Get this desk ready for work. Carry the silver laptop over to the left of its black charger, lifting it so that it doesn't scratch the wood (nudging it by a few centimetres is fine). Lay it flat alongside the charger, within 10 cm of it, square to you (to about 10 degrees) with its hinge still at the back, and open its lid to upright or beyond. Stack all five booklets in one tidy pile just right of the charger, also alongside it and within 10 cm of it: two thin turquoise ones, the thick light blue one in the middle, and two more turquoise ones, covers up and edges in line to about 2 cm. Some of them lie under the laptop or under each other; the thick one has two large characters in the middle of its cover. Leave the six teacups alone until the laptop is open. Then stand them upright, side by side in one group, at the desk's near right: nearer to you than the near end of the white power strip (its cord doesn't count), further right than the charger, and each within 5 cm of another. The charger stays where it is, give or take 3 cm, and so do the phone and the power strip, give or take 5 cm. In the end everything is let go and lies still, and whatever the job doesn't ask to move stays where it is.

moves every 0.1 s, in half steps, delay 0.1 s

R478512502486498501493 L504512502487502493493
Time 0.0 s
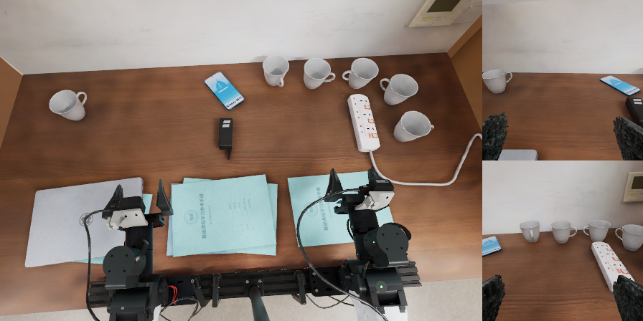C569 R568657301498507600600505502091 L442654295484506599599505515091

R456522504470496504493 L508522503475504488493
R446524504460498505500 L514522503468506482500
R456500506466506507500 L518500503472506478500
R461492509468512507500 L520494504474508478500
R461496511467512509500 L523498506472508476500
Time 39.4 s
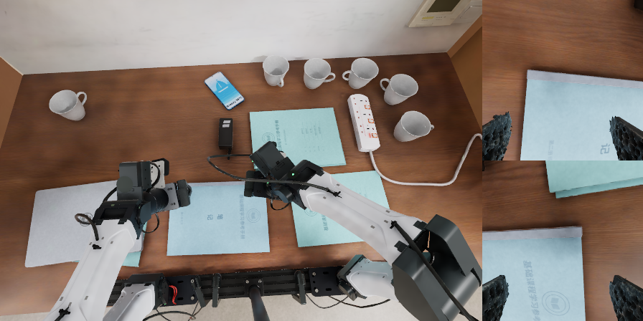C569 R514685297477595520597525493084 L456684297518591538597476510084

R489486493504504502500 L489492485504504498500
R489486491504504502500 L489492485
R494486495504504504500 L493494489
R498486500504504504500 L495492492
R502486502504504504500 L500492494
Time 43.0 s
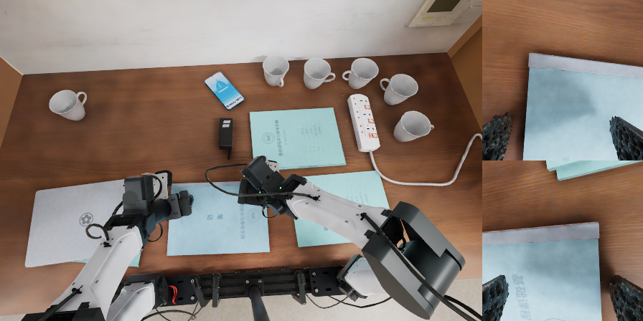C569 R511697296476594523596526491084 L455696294520589540596475509084

R498504498 L500504498
R498504498 L500504496
R490502497 L508502497
R482500497 L516500497
R468494497498496504500 L528498496498504494500
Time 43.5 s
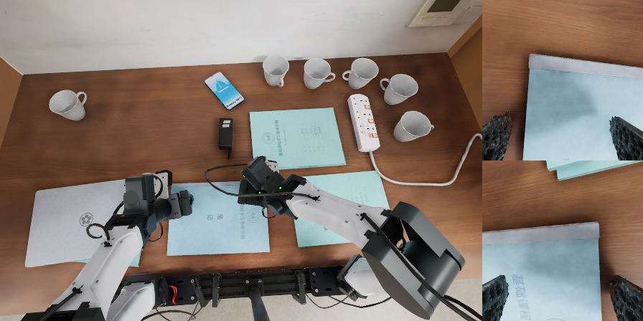C569 R511697295477594524596525491084 L456696295518590540597477508084

R455488496497496510500 L538494495499506486500
R449482494495496516500 L542492495499508482500
R448480496493496519500 L546490494498508478500
R443476495494494521500 L546490492498510478500
R443476495494494521500 L548490492498510478500
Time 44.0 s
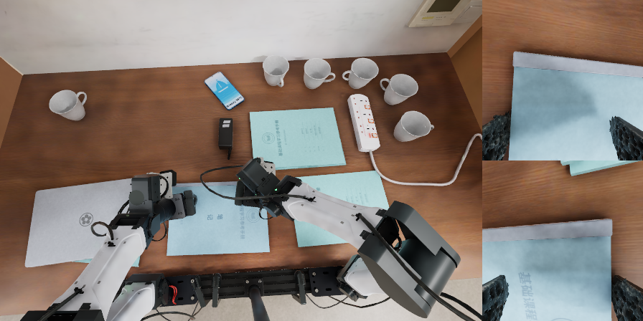C569 R509697295477594524596525492084 L458696294519590540597476508084

R437472493494492523500 L554488492498512474500
R431470494494490525500 L557486491500514472500
R427468492492490527500 L561486491500516470500
R421466490492490529500 L567484489499518468500
R417464489493488533500 L571484488499520464500
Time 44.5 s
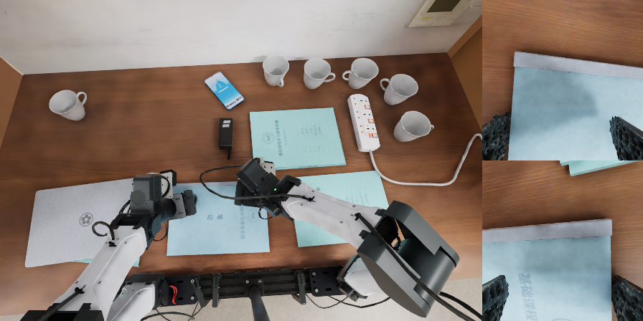C569 R508697295478595524597525492084 L458696295518590540597477509084

R415462489493488533500 L573482488499520464500
R417462489493488533500 L573482488499520464500
R417462489493488533500 L573484488499520464500
R417462489491488533500 L573482488499522464500
R417464489491488533500 L573482486499522464500
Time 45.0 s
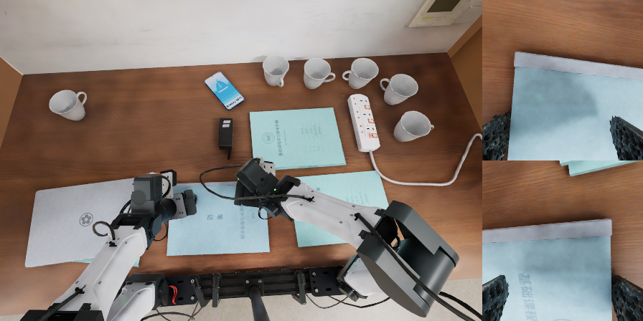C569 R508697295478595524597525492084 L458696295518590540597477510084

R417462489491488533500 L573482486499522464500
R417462489491488533500 L573482488499522464500
R417462489493488533500 L573482488499522464500
R415462489493488533500 L573482488499522464500
R417442491493488533500 L571468490499522464500
R417420491493488533500 L572452492501522464500
R417400495493488535500 L572436496501522464500
R414382505499488536500 L571422508507520465500
R430372522503488540500 L587410533513520465500
